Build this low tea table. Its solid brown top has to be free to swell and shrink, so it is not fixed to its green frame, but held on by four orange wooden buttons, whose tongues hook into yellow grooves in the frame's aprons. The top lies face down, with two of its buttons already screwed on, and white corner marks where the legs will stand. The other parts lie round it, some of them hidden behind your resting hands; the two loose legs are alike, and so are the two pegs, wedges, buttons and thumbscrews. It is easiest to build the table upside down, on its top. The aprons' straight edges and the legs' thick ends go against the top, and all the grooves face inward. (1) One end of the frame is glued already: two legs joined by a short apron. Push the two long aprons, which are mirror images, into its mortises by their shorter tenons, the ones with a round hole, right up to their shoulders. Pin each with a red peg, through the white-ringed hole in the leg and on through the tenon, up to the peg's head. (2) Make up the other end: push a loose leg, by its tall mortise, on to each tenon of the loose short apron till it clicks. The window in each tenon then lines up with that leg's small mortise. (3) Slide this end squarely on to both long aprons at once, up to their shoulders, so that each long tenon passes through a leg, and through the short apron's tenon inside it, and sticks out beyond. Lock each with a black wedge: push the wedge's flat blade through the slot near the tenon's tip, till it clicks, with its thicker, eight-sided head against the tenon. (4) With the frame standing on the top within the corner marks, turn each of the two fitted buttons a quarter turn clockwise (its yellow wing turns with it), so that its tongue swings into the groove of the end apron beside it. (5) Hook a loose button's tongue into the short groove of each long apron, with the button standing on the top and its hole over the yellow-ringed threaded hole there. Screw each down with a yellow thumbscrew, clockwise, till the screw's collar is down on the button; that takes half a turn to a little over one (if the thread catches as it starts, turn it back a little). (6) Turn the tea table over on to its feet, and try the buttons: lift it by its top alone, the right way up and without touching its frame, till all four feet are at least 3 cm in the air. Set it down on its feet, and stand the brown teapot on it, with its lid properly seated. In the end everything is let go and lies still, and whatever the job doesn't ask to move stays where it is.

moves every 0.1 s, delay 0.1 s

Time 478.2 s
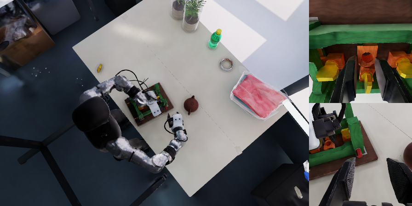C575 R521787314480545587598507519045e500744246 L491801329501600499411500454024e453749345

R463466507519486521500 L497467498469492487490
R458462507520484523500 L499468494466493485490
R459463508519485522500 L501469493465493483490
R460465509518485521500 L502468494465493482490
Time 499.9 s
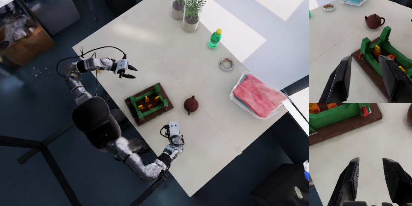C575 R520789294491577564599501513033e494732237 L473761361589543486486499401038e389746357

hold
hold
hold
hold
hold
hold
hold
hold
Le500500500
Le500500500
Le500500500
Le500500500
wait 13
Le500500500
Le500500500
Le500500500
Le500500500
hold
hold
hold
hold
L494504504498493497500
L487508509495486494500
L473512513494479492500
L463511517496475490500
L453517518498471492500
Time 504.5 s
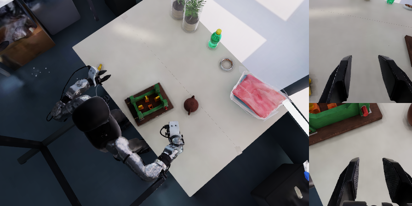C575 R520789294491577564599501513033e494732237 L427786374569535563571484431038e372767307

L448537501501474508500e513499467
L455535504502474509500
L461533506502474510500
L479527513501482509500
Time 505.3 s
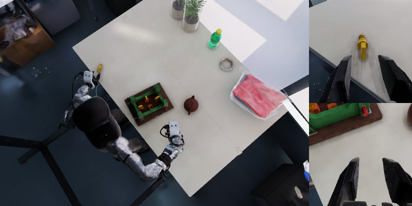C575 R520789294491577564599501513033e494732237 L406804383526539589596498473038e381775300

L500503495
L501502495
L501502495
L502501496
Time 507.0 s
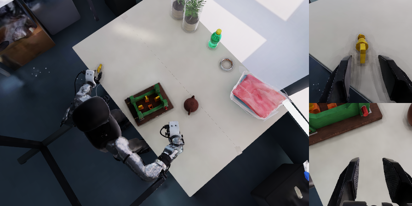C575 R520789294491577564599501513033e494732237 L408807387526539588596498473038e382777304

L500504508
L500503508
L499502506
L498502504
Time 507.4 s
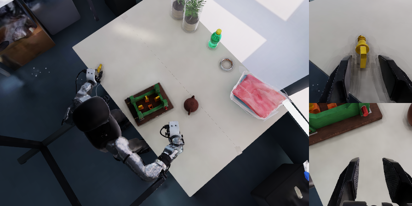C575 R520789294491577564599501513033e494732237 L408808389526539588596498473038e383778306

L498501503
L499500503
L499499502
L499498502
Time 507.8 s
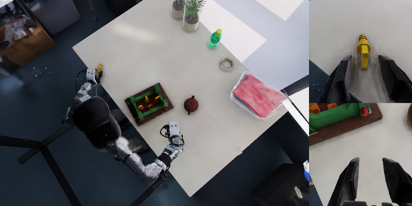C575 R520789294491577564599501513033e494732237 L408809389525540588596498473038e383779306

L499499502
hold
hold
L500500500500500499462
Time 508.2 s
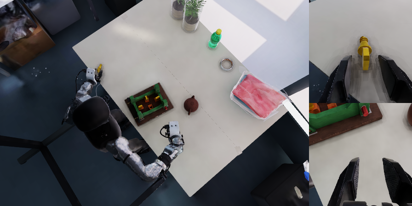C575 R520789294491577564599501513033e494732237 L408809390525539588596499473038e383779307

L500500500500500499462
L501500500500500499477
L501500500500500500494
L501500500500500500494
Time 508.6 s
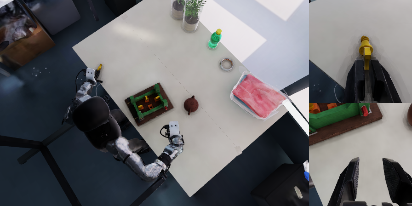C575 R520789294491577564599501513033e494732237 L408809390525539588596499473007e382778307

L501500499500500500494
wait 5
L500487500500501499494
L500474500
L504472496493508491494
L509476493488516484494
L516480487484522479494
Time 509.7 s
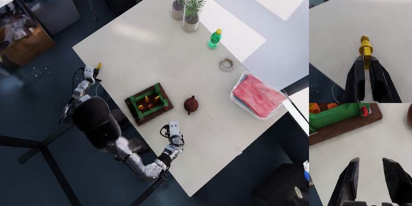C575 R520789294491577564599501513033e494732237 L409802389532541585594493468007e379775308

L520480484483524477494
L522482480483526477494
L522482479484527478494
L523482478486528480494
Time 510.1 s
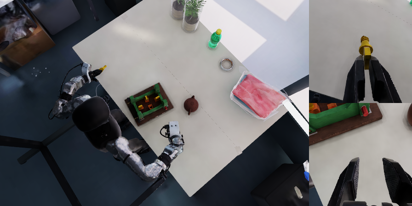C575 R520789294491577564599501513033e494732237 L417795382567543560574462444007e372768313

L523482478487529481494
L523483477488530483494
L525484476488531484494
L525485475490532486494
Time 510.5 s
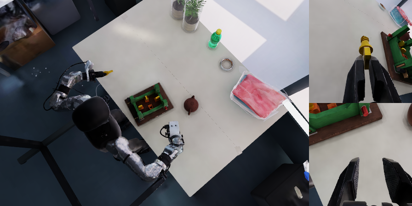C575 R520789294491577564599501513033e494732237 L426789374592532523539441429007e370764323

L525486475491533487494
L524488476494534490494
L524489476495534491494
L523491476497535494494
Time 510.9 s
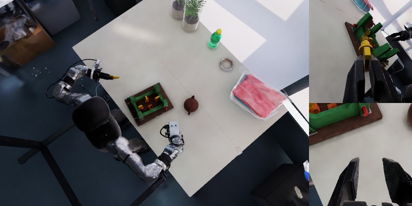C575 R520789294491577564599501513033e494732237 L437783364596517479496432427007e374763336

L523492476499535495494
L523494477502535498494
L523494477503535500494
L523496478506535503494e540488535
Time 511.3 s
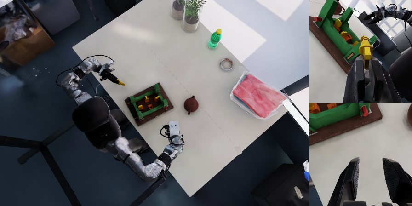C575 R520789294491577564599501513033e494732237 L447779355578511439459435436007e384762349

L523497479508535504494e543473536
L523499479511533506494
L523499479510531508494
L522502479513529511494
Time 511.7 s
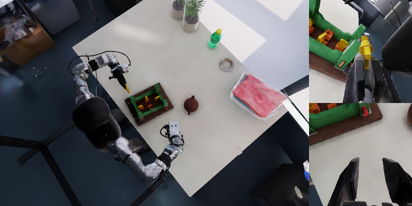C575 R520789294491577564599501513033e494732237 L458776346543523413434442452007e401754361

L521503482517527512494
L521507483520524514494
L525504486524522513494
L526503489528517513494
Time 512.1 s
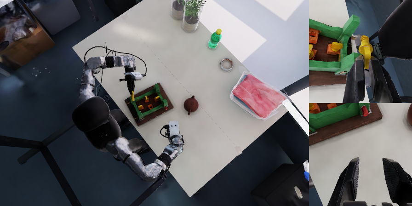C575 R520789294491577564599501513033e494732237 L466776337503547412424443467007e423741364

L528501491531513512494
L529501493534508510494
L532499495537505508494
L532500497538500505494
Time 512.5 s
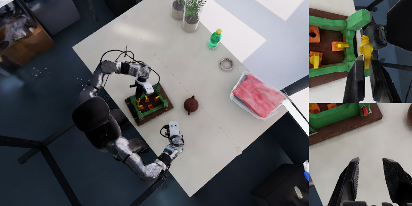C575 R520789294491577564599501513033e494732237 L474778330476573436425444464007e442731355

L532500498539496502494
L531501500539491499494
L530501501540488496494e524491445
L527502504537484491494e517494451
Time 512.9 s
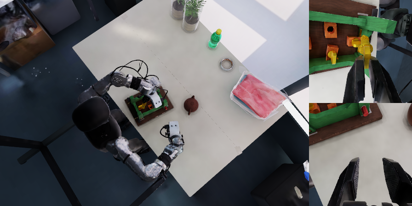C575 R520789294491577564599501513033e494732237 L483781326469592476427460444007e455727339

L524503506533482488494
L517508508525483488494
L514510508521485488494
L511514508512489491494
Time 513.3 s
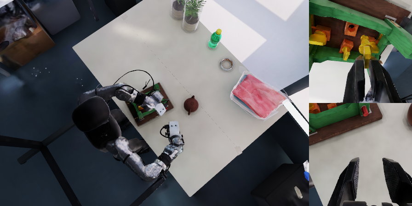C575 R520789294491577564599501513033e494732237 L488787325477597507434490426007e460729325

L509516505506494493494
L510507506503496494494
L509497504502497495494
L509492505502497495494
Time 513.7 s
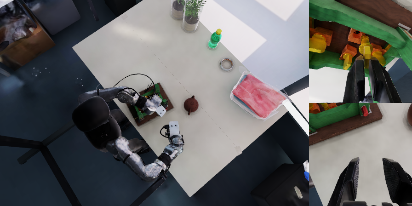C575 R520789294491577564599501513033e494732237 L488794325480597511437496422007e461734323

L508492505502498496494
L508492505502498496494
L508492505502498496494
L506493504502498496494
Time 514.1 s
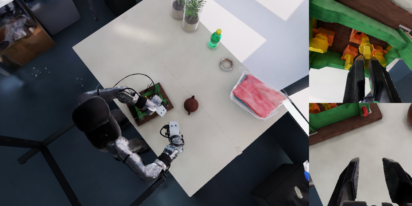C575 R520789294491577564599501513033e494732237 L489794326481598512438497422007e461734323

L504495503502499497494
L502497501
hold
hold
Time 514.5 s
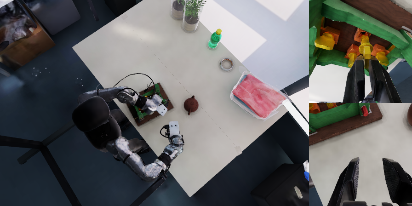C575 R520789294491577564599501513033e494732237 L490792327484598513439500421007e461733323

hold
L502502500500500501494
L503505500501500502494
L504505503
L503502505
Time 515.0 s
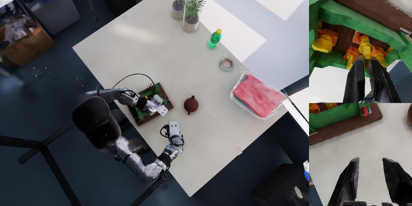C575 R520789294491577564599501513033e494732237 L490793326482598512439499421007e462735321

L501501504
L500502502
L499503502
L498504502
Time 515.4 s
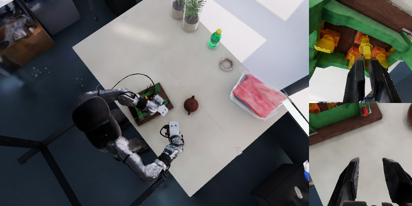C575 R520789294491577564599501513033e494732237 L491793326482598513439500421007e462735321

L498504502
L498504502
L498504501
L497504500
